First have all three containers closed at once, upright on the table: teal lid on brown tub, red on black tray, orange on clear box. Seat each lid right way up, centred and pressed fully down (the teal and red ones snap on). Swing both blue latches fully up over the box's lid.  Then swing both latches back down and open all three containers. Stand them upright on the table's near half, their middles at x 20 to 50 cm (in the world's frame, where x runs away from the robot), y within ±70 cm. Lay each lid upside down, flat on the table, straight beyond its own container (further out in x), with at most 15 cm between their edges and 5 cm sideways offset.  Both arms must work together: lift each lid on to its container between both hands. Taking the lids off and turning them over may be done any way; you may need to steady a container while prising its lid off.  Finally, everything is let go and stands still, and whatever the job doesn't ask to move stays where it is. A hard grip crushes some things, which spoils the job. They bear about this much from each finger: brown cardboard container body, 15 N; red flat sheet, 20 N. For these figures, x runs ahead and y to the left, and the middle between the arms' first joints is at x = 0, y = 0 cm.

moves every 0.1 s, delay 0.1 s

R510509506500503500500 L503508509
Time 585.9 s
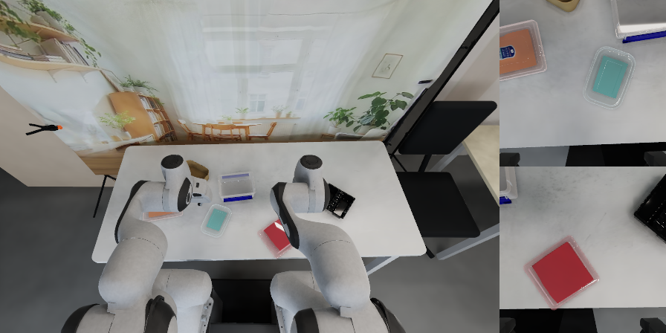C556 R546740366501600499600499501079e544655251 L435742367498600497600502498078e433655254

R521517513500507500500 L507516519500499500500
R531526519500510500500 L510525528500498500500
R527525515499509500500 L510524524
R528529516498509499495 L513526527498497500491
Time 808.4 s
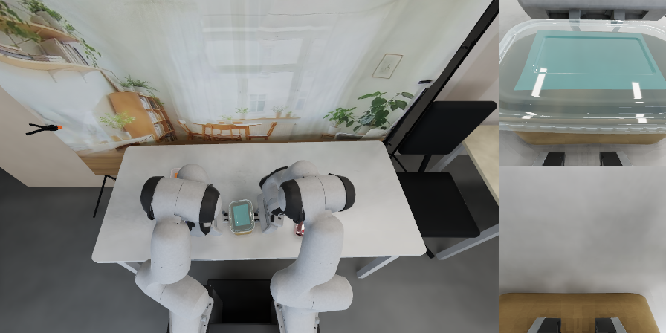C556 R502806380428569493510500401021e545665336 L468807380571570508512499401021e449663333

R510496508497500520495 L494492497504501477495
R509498509497499521495 L494492496505501477495
R508501509497499520496 L494492496505501478500
R507504508497499515500 L495496498505501483495
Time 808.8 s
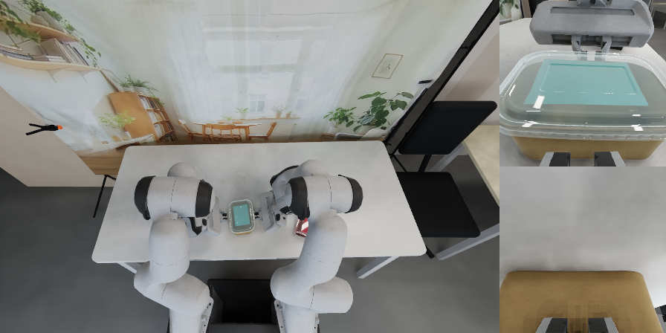C556 R502802381416553492510501400010e550667337 L468803379584553509512498401012e445664335

R507505507497499513495 L495497499505501485495
R506505506497498513500 L496497499505501485495
R507503506498498514500 L496496500505501484500
R508505506498499511500 L494498502505500488500
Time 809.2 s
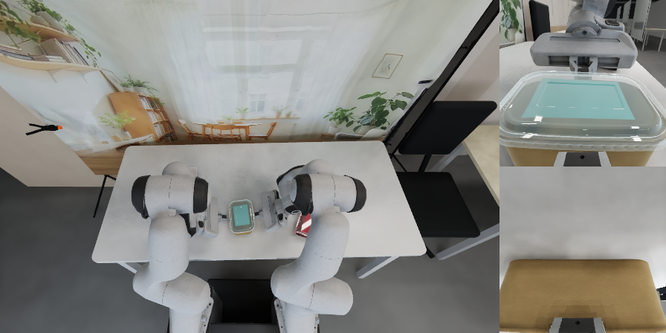C556 R502801382409540491510501400000e554670341 L468800377591541509511497401000e442666338

R507507505498499507500 L496502504505500492500e490512515
R504508503498499504500 L500504506504500495500
R503507502 L501504506504501496500
R504507502 L501504506504501496500
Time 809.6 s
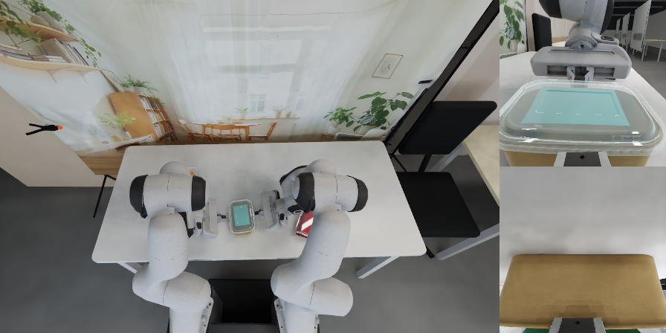C556 R502801382406534492509500400000e556672343 L467799377593535510512497401000e440667339

R504506502 L499504506504501496500
R504506502 L498504506504500497500
R504507502 L498504505504500497500
R504507502 L498505505504500497500
R504507502 L498505505504500497500
R504507502 L498505505504500497500
R504507502 L498505505504500497500
R505506501 L498505505504500497500
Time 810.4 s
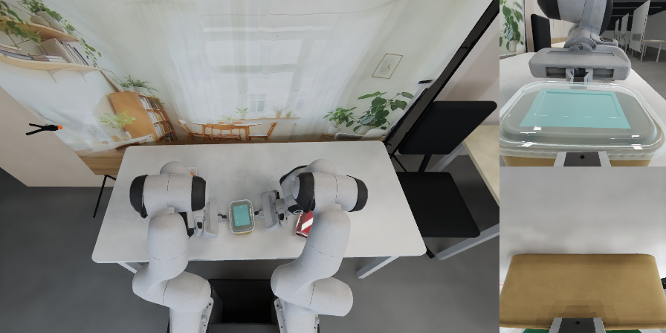C556 R502801383406533491509500400000e557673343 L468798377593535510511497401000e440667340

R505505501 L498504505503500497500
R504503501 L498504504502500497500
R502501500 L499503503
L500501502
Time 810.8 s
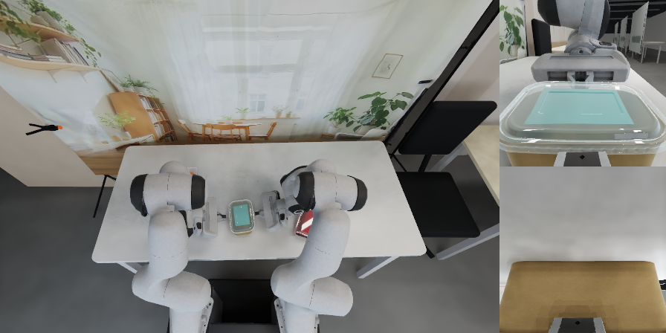C556 R503803383406533490510500401000e557674344 L467799378594532510511500401000e439668341

hold
R502499500
R502499500
R502500500
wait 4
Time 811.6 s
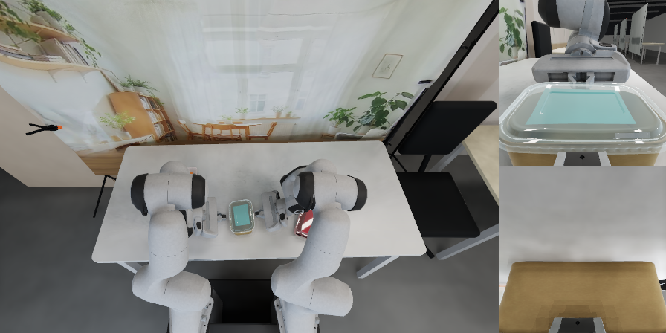C556 R503803383406533490510500401000e557674345 L467799378594532510511500401000e439669342

hold
hold
hold
hold
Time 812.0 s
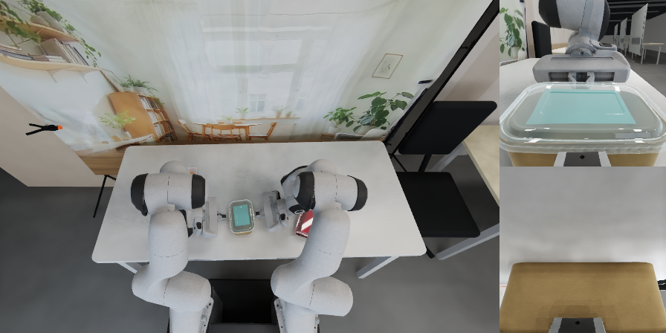C556 R503803383406533490510500401000e557674344 L467800378594531510511500401000e439669342

hold
R497492499 L504504500
R495487498 L508507500
R494483498 L510509500
R495484498 L507508501
R493486497 L508505503
R492489495 L509503504
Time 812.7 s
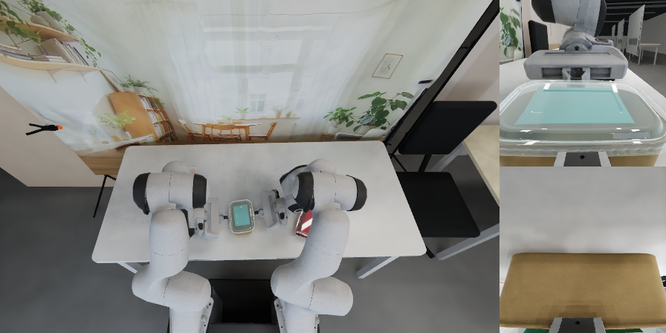C556 R502801383406532489512500401000e556674344 L469801377595531509509500400000e440670343

R490492494 L510502504
R489493495 L511501504
R488493495 L512501503
R485494495 L515501503
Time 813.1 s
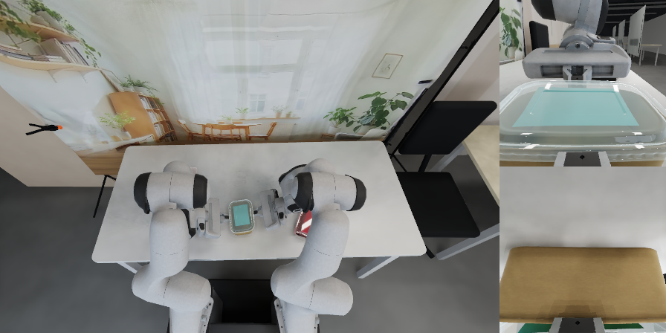C556 R501800383406532489512500401000e556673343 L471801378595531510510500401000e440671344

R484494494 L516501503
R485494493 L516501502
R485494493 L516501501
R485495492 L516501501
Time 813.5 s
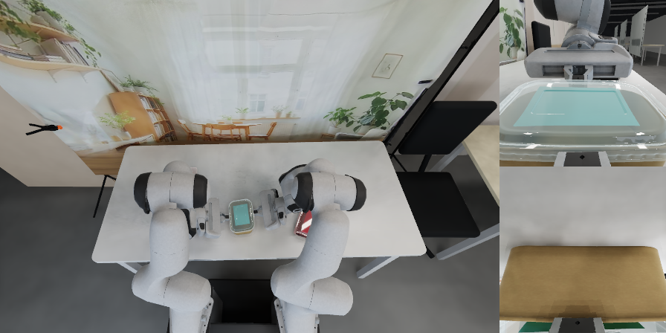C556 R501800383406532490511500401000e556673343 L471802378595530511511500401000e440671344

R485495492 L516501501
R485495492 L515501501
R485495492 L515501501
R485495492 L515501501
R485495492 L515501501
R490495493 L511501500
R494495494 L507501500
R497495494 L503501499
R498495494 L502501499
R501494494 L499501499
R504494495 L496500498
R505494495 L495500498
R505493494 L495499498
R505491493 L495497498
R504491493 L495497498
R503491493 L496497498
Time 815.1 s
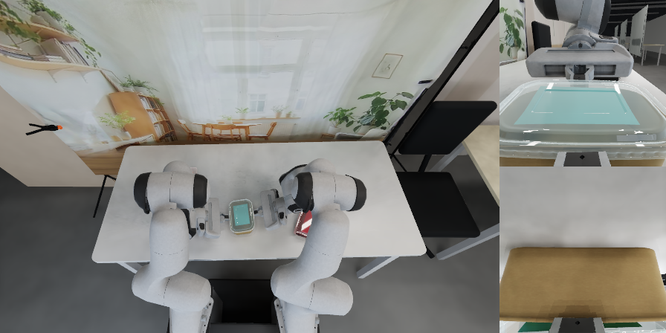C556 R501800383406532489511500401000e556673343 L470802378595531511511500401000e440671344

R503492494 L496497498
R503492495 L497497498
R503493495 L497497498
R503493495 L497497498
R503493495 L497497498
R503493495 L497497498
R503493495 L497497499
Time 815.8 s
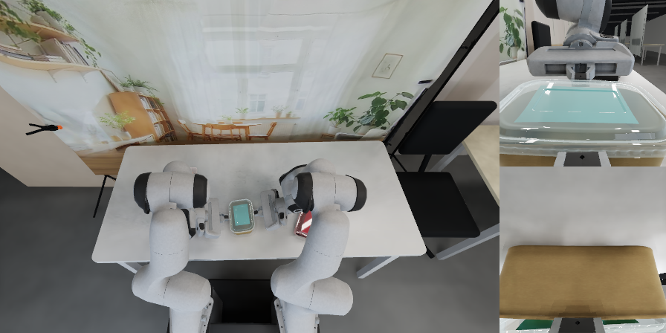C556 R501799383406532489511500401000e555672342 L470802378595531511511500401000e440671344

R503493496 L498497499
R503494498 L500497499
R502497499 L501497499
L501497499
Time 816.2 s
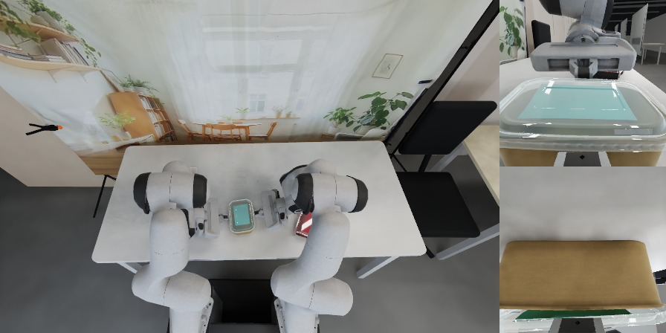C556 R502797382406533490511500401000e555670341 L469802378594531511511500401000e440671344

L501497499
R499502501 L501497499
R499502501 L501498498
R499502501 L501498498
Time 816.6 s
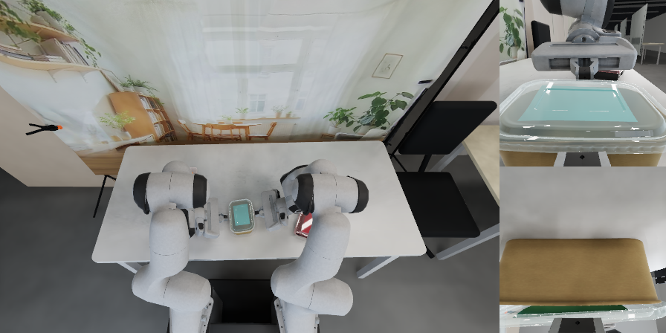C556 R502797381406533490511500401000e555670340 L469801378594531511511500401000e440670344

R499502501
R499502501
R499502501
R499502501
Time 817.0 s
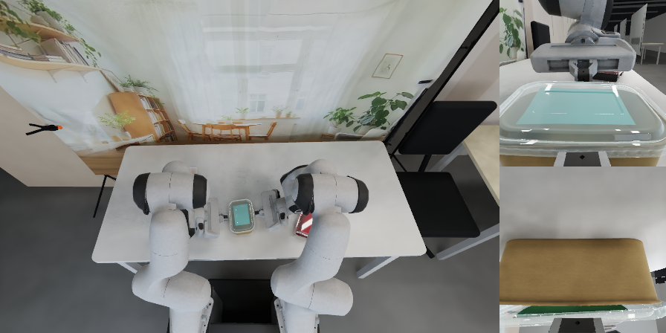C556 R502797381406533490511500401000e555670340 L469801378594531510511501401000e440670343

R499502501
R499502501
R499502501
R499502501
R498505501 L501501501
R498508501
R499508501
R499507502
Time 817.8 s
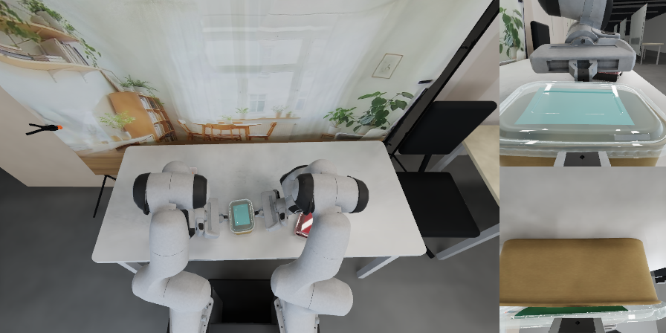C556 R502797381406533490511499401000e555670341 L469801378594531510511500401000e440670343

R497505503 L502501501
R495504504 L504501502
R493503504 L506501502
R491504503 L507501502
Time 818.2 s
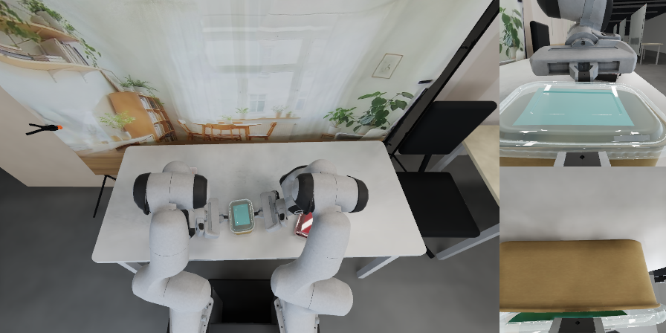C556 R501798380406532489511498401000e556671341 L470801378595531510510500401000e440670343

R490503503 L509501503
R490502502 L510501504
R490502501 L510501504
R488501499 L513500504
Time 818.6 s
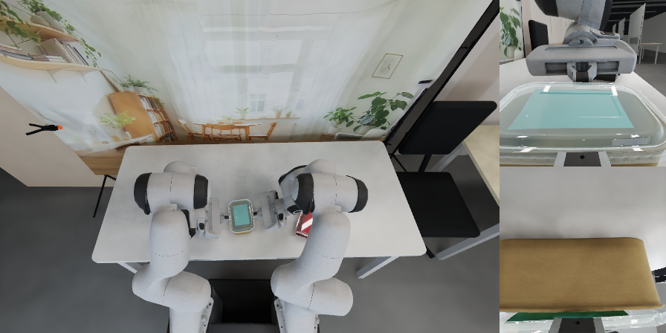C556 R500798380406532489511499401000e555671341 L470801377594532509510500400000e441670343

R486500497 L515500504
R485499496 L516500504
R485499495 L516500503
R485499495 L516500503
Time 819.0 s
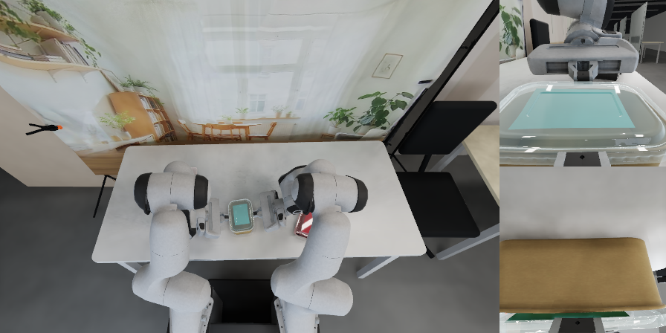C556 R500798381406532490510498401000e555670341 L470801378594532510511500401000e441670343

R485498495 L517499503
R485498495 L517499503
R485498495 L517499503
R485498495 L517499502
R485498495 L517499502
R485498495 L517499502
R485495495 L517497502
R485492495 L517495502
R485489495 L517493502
R485486495 L517491502
R485485494 L517487502
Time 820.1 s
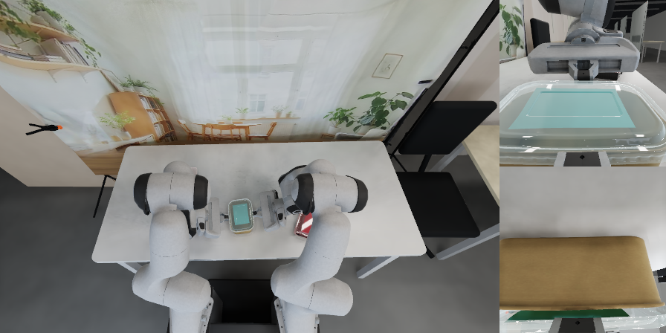C556 R500797381406533491510499400000e555670341 L470801378594533510511500401000e441669342

R486486494 L517485502
R485487493 L517484501
R485488493 L516484501
R485489493 L516484500
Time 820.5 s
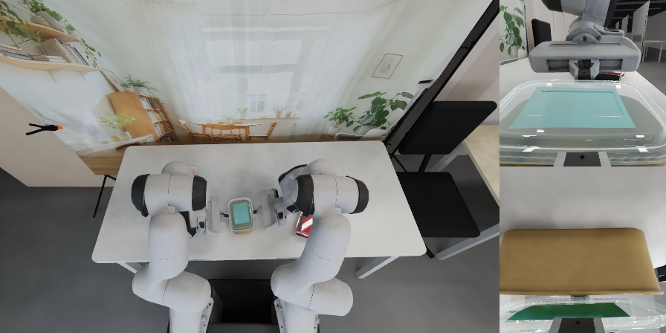C556 R500795381406534491510500400000e554668339 L470798379594533511512500401000e440667340

R485489493 L516483500
R484490492 L516484500
R484491492 L515487499
R484492492 L515490499
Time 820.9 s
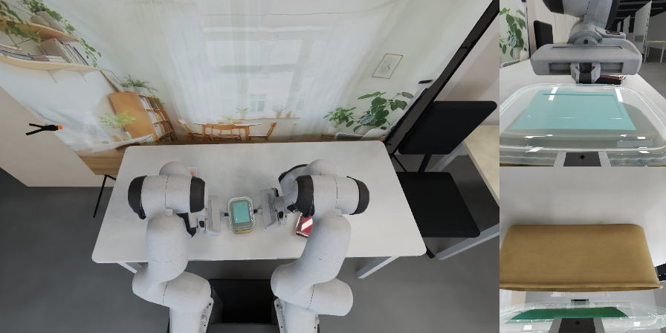C556 R500794382406534491509500400000e554667338 L471795379594533512513501401000e440665338

R484493492 L515493499
R484493492 L515495499
R484493492 L515495500
R484493492 L515495500
R484493493 L515495500
R484493493 L515495500
R484483495504497507500 L515484502504504494500
R483472497508496513500 L515472504510505489500
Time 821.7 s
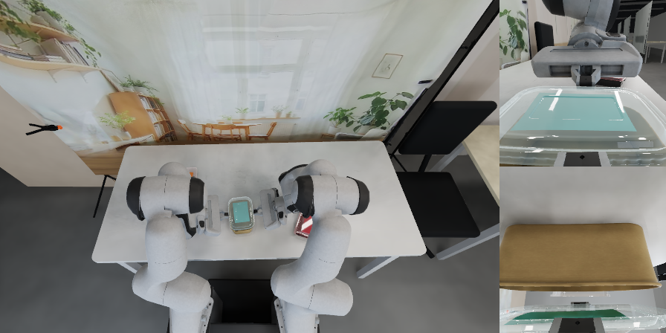C556 R500794381406534491509500400000e554667337 L471794379594533513513501401000e439664336

R483468509512495515500 L514467516515506488500
R483469520515494515500 L514467527519507488500
R482477532517493512500 L513476538519507491500
R481485539517493509500 L512484545519507494500
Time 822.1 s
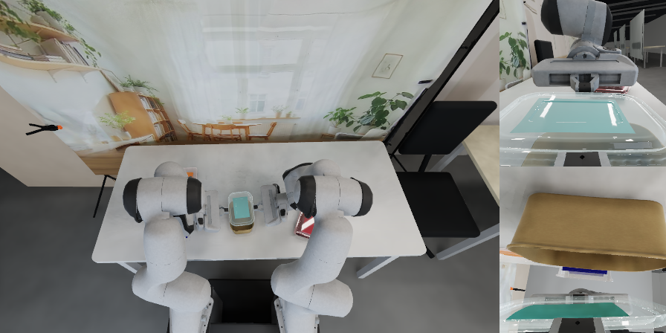C556 R501786386403524493510511401000e556667337 L471787383596524514511511401000e438663335

R481493538515493507500 L512492544517507496500
R482498539515493506500 L512498545516507497500
R482501541515492506500 L512502547516508497500
R482502540515492505500 L512505546516507497500
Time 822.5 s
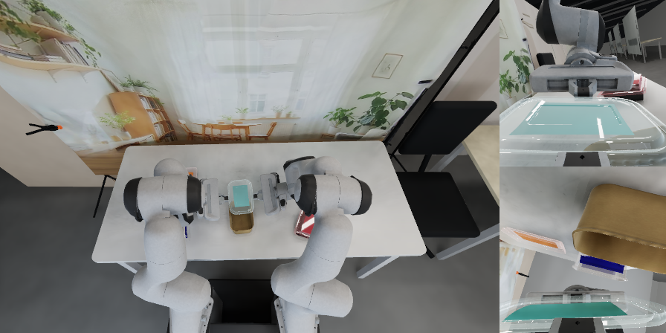C556 R500782399403522494512526404000e557669339 L471782396597522514508527404000e438664337

R482502543515492505500 L512506548516507497500
R481502544515493505500 L512507549516507498500
R481502543515493505500 L512508548515506497500
R481502544515493505500 L512508549516506497500
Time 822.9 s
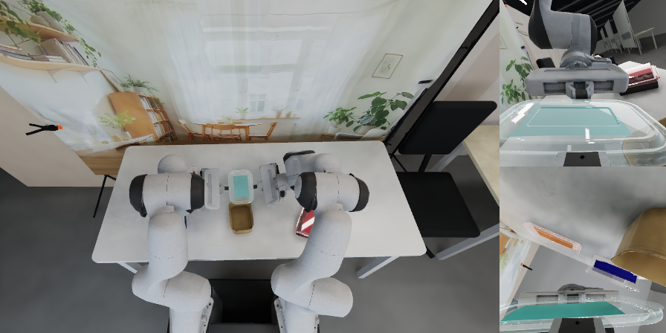C556 R501782412402521494514539409000e558674344 L471781410597521513504540408000e439668341

R481502546516492505500 L512508550516506497500
R481501544515492504500 L512508549516506497500
R481501545515492504500 L512508551516505497500e495533530
R480501547516493504500 L512508552517505496500e494535530
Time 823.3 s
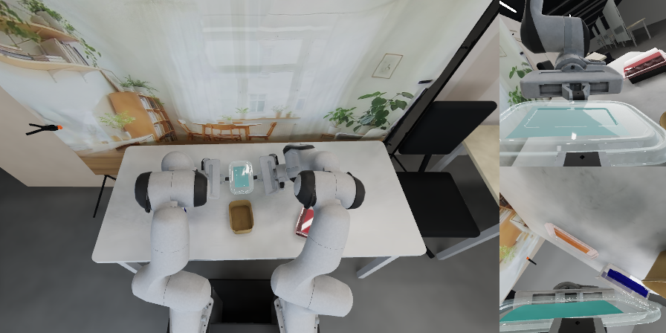C556 R501781425402520494516552416000e559681350 L471780423597522512499552414000e439673346

R480501545515493504500 L511508551516505496500
R480502531528490505500 L511509537528507499500
R480503517541488507500 L512510523541510501500
R481503506550486508500 L513510512550512502500
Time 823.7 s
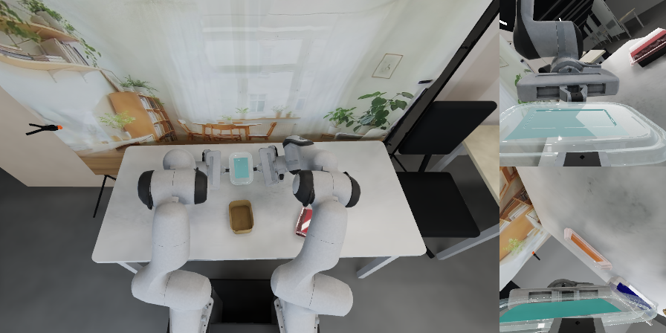C556 R501781437402520494518568429000e559688354 L471780435597521512495568427000e438678351

R481501501554485508500 L513509506555512502500
R481499499556485508500 L514508505556513502500
R481497499557485508500 L514507504557513502500
R481497499557486508500 L515506504558513502500
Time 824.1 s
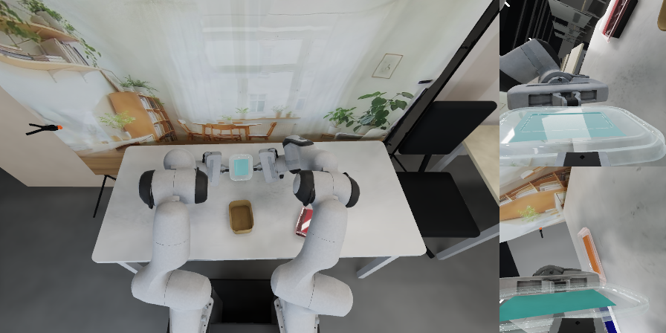C556 R501782438402519493520595476000e560690355 L470780436597521512483595472000e438680352

R480497499557486508500 L515506504558513503500e494511508
R480498499558486508500 L515506504558513503500e494511508
R479499499558487508500 L515507503558513503500
R479500500558487508500 L515507503557513504500
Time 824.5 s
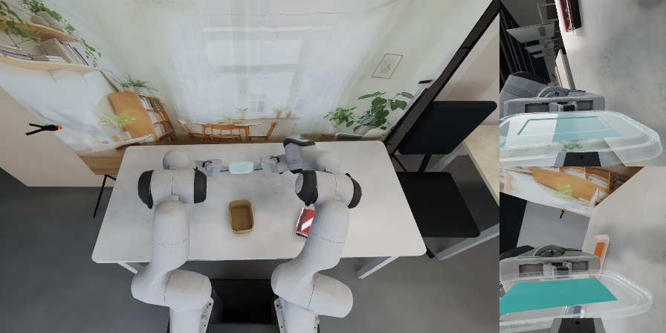C556 R501781438402518492514593534000e562690355 L470780436597520513477592531000e437680352

R480500500558487507500 L515508503557513505500
R480500500558487507500 L516508503558513505500
R480500500557487507500 L516508503558513505500
R480514500547489504500 L515522503546512506500
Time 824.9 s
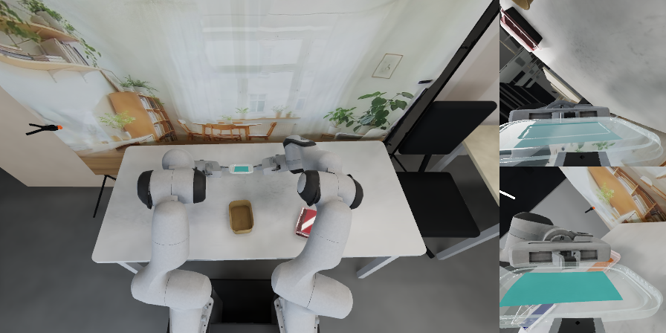C556 R501781438402518492504559581000e563691355 L470780436597519513478558578000e437680353

R480529500536491500500 L515536503535510506500
R481541500529492498500 L515549503527508508500
R481544501524493497500 L515554504523508508500
R481534502518494498500 L515544504517507506500
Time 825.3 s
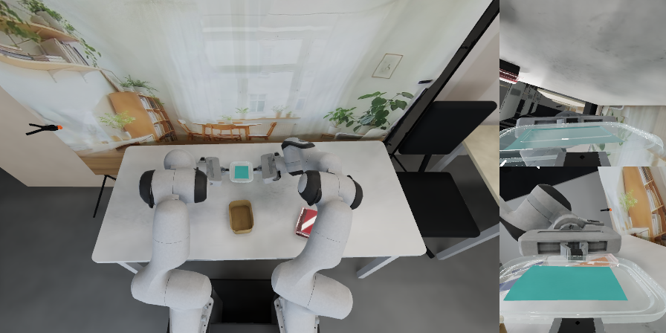C556 R501788438403522492498526597000e564694356 L470787436597522513482526595000e437683354

R480530502515494498500 L515539506514506505500
R480525502514494497500 L515534506513506504500
R480523502513494497500 L515532506512505504500e500523513
R480521501511494497500 L515529506510505503500e499521512
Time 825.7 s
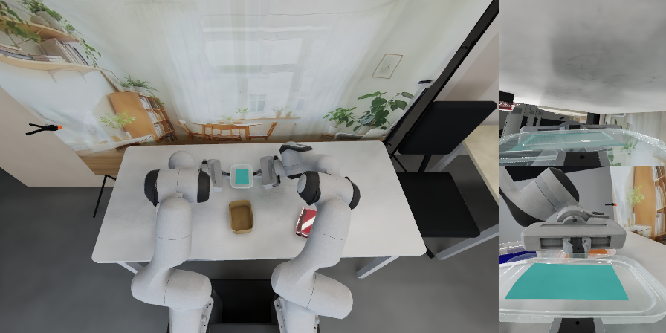C556 R501797438404526492495512599000e564699358 L470796436595527512484512598000e439688357

R480517501509494498500 L515525505508504502500
R479515500506495498500 L514521505506504501500
R479514500505495498500 L514519505505503500500
R479512499504496497500 L514518505504503500500
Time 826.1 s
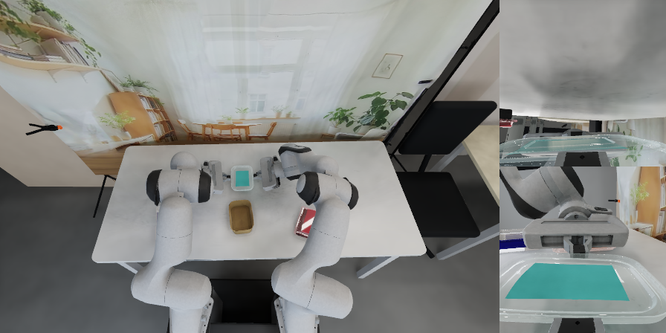C556 R501802438404528492494506600000e564701359 L470801436594531512486506599000e439690359

R479513499503496497500 L515518505503502500500
R480513498503496497500 L515518505502502500500
R480513498503496497500 L515517505502502500500
R480511498503496498500 L516515505503503499500
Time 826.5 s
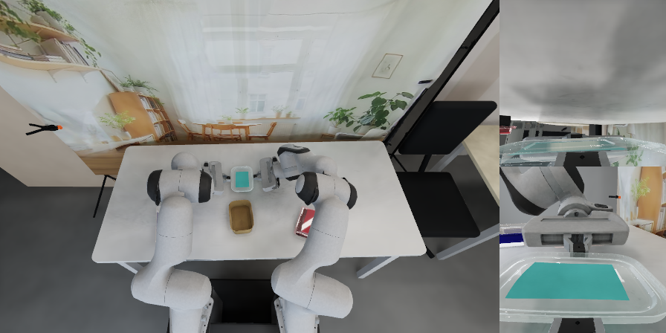C556 R501804438405530493494506600000e564702360 L470804436594533512486505599000e439691359

R480508498502496498500 L516512505503503499500
R480506498502496499500 L516511504503503498500
R480505498502496499500 L516510504502503498500
R480505498502496499500 L516509504502502498500
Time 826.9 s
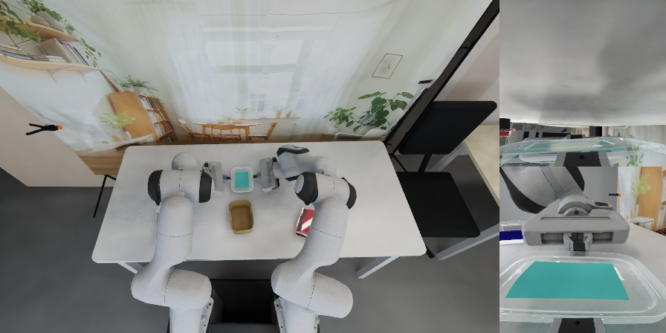C556 R501805438405531493494505600000e563703360 L470805436594533512486505599000e439692360

R480505498502496499500 L516509504502502498500
R480505498502496499500 L516509504502502498500
R480505498502496499500 L516509504502502498500
R481509498502496496500 L515514504502502501500
R481514498503496493500 L515519504502502504500
R482518498503496490500 L515524504501503506500
R482519498503496489500 L514526503501503508500
R482513497502496492500 L515521503501503505500
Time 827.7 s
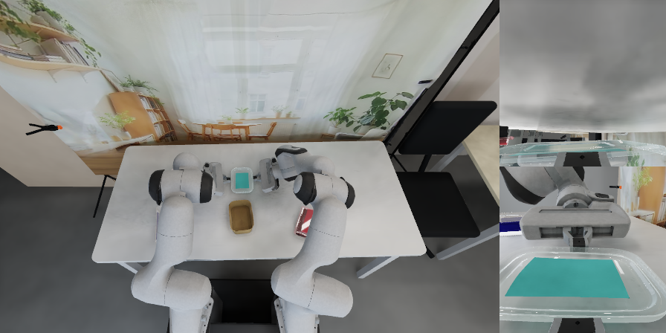C556 R501808439407537493494504600000e562703360 L470807436592538512485504599000e440692360

R482508497501496495500 L515516503501503502500
R490502498501496497500 L507510502
R498498500501496498500 L500506502
R505497501501497498500 L493503501
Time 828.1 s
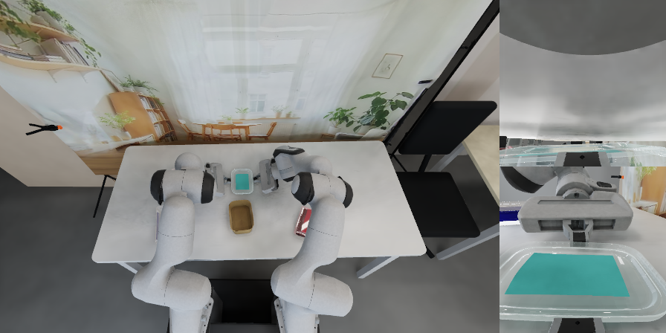C556 R501811439409541493494504600000e560703361 L470809436590542511486504599000e441692360

R513495502501497499500 L485501500
R517475500500497501500 L484481498501502497500
R519456499500498503500 L486462496501502495500
R525449491500499502506 L497454491501503495506
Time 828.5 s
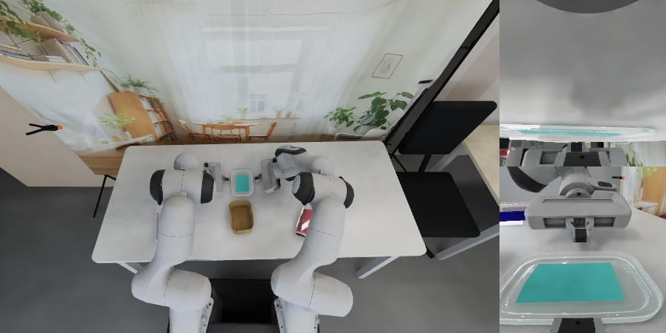C556 R504809439409540492493504600000e561702360 L467807437590542511487503599000e441691359

R530450481500501499506 L507454484500503496506
R533463469500502497507 L519467477499504498507
R534474461500503496507 L527480472499505500507
R530483461500503496507 L528491473498505501506
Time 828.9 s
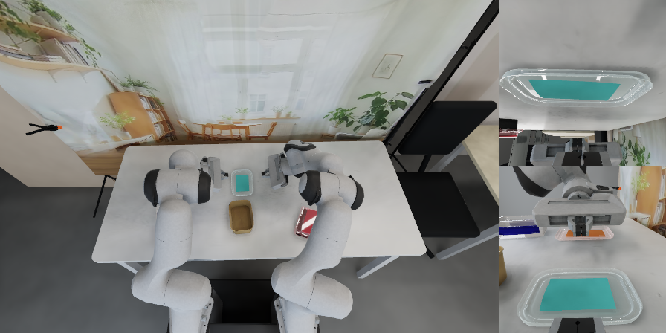C556 R514797437408539494495504600001e565692355 L469795435591540508490502600002e440683354

R531489461501503496508 L529498474499505503506
R531492462502504495508 L529502475499504504506
R533493462503504495506 L530502476500504505500
R534494462503505494505 L531502476500505505505
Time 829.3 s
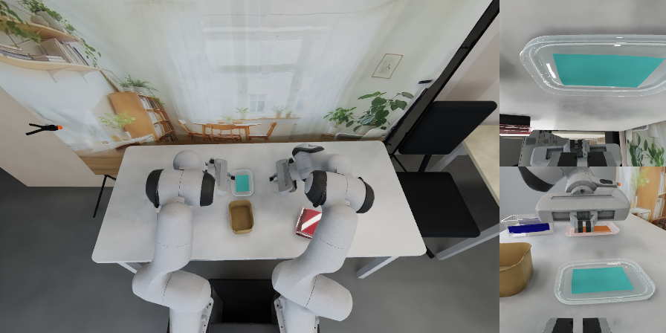C556 R524795427409542496498505600006e568684349 L478793428591542503496503600006e444679351

R535494462503505494505 L531501476500505505505e506488489
R535493463503505493500 L530501476501505505500e505488489
R535493463504506493506 L530501476501505505500
R534493463504506493506 L529501476501505505500
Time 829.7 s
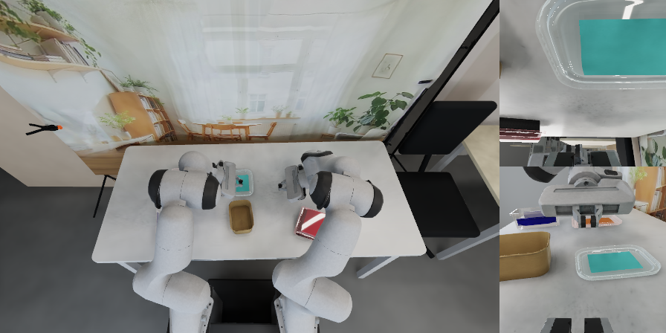C556 R535795416411546500503505600009e570677343 L488793421588547498501502600010e448676347

R534493463503506494500 L530502476501505505500
R534493463503505494505 L531502476501505505507
R535493464503505494505 L531502476500505505507
R534494465503505493505 L531502477500505505500
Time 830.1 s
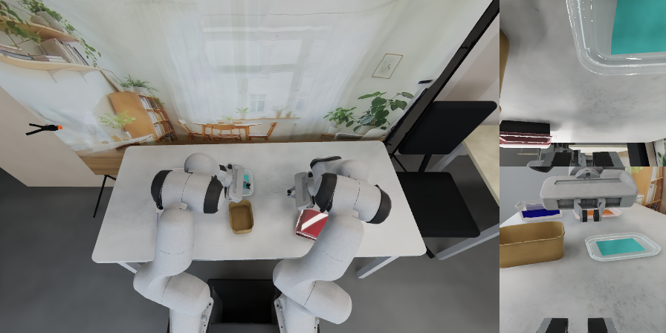C556 R545795406413550505508505600013e571672337 L498793415586551494506501600014e451673344

R535494464503505493506 L531502478500505505500
R534494463503504493506 L531502478500505505500
R535493463503504493500 L531502478500505505500
R535494463502504493506 L531502478500505505506
